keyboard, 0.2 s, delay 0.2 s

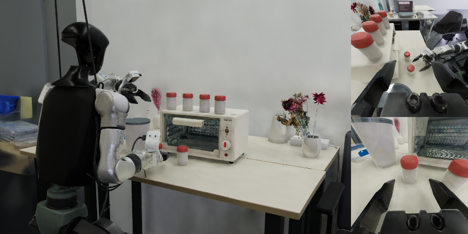R -74 376 1246, 12 21 97, 99 2 -13, 68. L -129 183 1338, 72 41 -55, -60 -2 -80, 69. Camera 412, 0 18 98, 100 0 0

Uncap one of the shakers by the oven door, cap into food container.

R> d1 f4 w17 x1 L> x1
